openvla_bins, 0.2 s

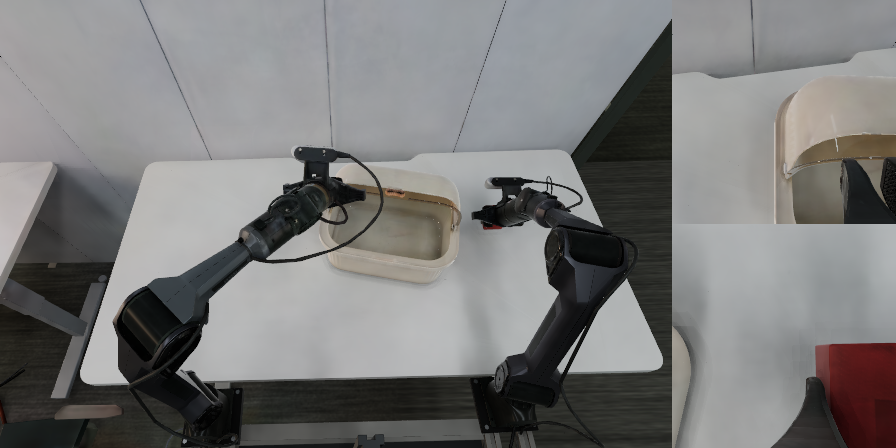R 432 -14 1044, 1 14 99, 100 -2 0, 50. L -6 -84 818, 25 -29 92, 97 9 -23, 15. Camera 959, -2 -53 -85

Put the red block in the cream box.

128 128 128 128 128 128 23 128 128 128 128 128 128 37
